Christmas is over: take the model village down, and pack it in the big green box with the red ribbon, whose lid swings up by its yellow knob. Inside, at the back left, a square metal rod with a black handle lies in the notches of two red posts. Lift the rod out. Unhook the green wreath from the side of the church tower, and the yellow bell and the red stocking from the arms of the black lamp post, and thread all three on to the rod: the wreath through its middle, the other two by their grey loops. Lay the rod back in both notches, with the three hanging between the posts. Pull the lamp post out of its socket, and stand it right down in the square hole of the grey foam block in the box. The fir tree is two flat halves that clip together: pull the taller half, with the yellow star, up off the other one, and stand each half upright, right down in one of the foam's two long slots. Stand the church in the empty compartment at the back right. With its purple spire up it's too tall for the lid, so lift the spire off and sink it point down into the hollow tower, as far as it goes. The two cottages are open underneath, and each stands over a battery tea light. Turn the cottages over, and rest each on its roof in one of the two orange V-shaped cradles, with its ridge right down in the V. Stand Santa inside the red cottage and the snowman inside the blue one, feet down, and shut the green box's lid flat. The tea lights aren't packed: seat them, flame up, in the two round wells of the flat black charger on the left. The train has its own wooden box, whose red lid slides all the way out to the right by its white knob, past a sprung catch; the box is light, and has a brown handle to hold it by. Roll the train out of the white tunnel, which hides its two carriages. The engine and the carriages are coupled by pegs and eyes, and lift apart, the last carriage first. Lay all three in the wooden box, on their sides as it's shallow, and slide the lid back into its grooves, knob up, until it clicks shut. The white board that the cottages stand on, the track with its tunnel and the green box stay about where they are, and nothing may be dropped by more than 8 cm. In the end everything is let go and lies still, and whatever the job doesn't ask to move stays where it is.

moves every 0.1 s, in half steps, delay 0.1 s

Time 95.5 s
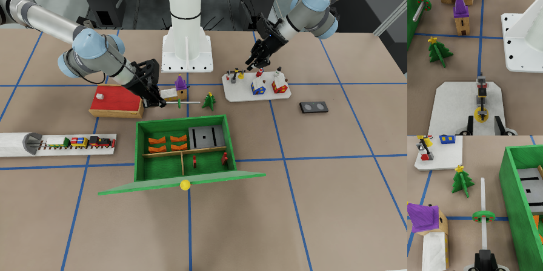C565 R468653353547588502505500400017 L558650406450587495489500599032

L488524498
L488522498
L490520498
L490518498
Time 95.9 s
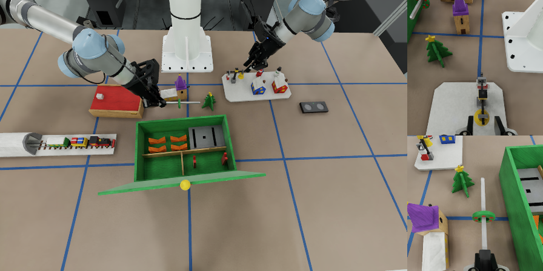C565 R468653353547588502505500400017 L556653406450587495489500599032

L492516499
L492514499
L492512499
L494512499
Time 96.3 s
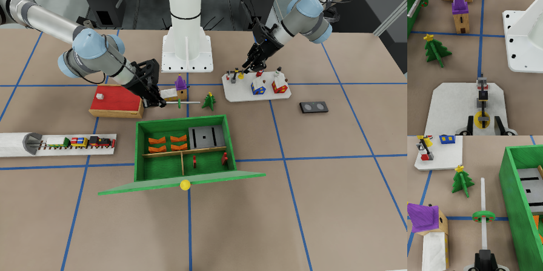C565 R468653353547588502505500400017 L555654406450587495489500599032

L494512499
L494510499
L494510499
L494510499
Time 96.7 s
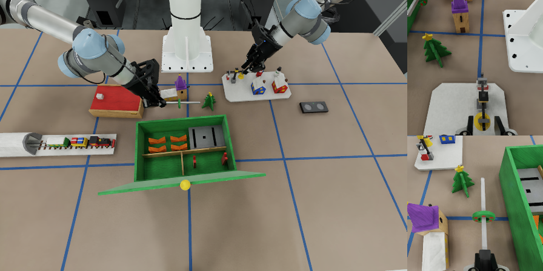C565 R468653353547588502505500400017 L555655406450587495489500599032

L496510499
L496510499
L496508499
L496508499
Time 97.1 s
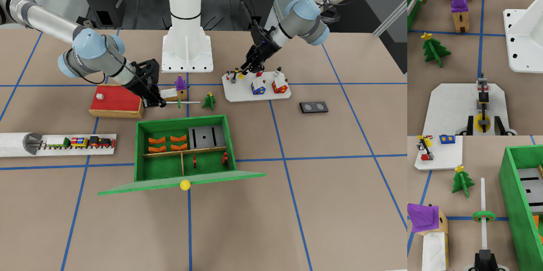C565 R468653353547588502505500400017 L554656406450587495489500599032

L494508499
L494508499
L494508499
L496508499
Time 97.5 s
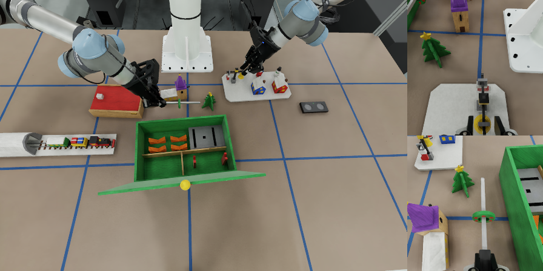C565 R468653353547588502505500400017 L554657406450587495489500599032

L498506500
L498504500500498500468
L500504500500498500468
L500502500500498500468
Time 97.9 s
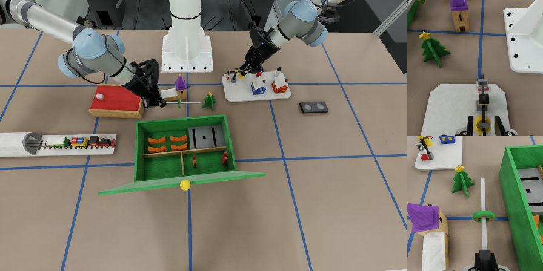C565 R468653353547588502505500400017 L553658406450587495489500599032

hold
L500502500500500500476
L500502500500500500484
L500500500500500500484
